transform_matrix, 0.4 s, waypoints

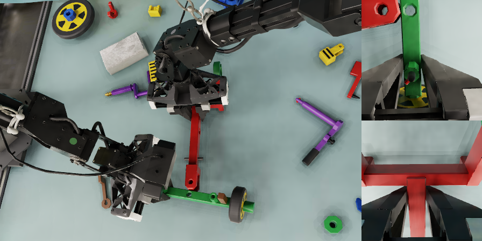R 27 -20 31, -16 1 -99, 5 -100 -2, 15. L -133 29 41, -12 -34 -93, -99 12 8, 15. Camera -244 -205 707, 34 29 -89, 10 -96 -27
right matrix: 0.985 0.050 -0.162 0.027 0.052 -0.999 0.009 -0.020 -0.161 -0.017 -0.987 0.031; gripper: 0.015
left matrix: -0.087 -0.989 -0.121 -0.133 -0.932 0.124 -0.340 0.029 0.352 0.083 -0.932 0.041; gripper: 0.015

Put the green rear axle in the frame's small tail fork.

right matrix: 0.984 0.056 -0.167 0.022 0.058 -0.998 0.008 -0.019 -0.166 -0.018 -0.986 0.031; gripper: 0.000
left matrix: -0.069 -0.991 -0.114 -0.136 -0.933 0.104 -0.344 0.030 0.353 0.083 -0.932 0.041; gripper: 0.000
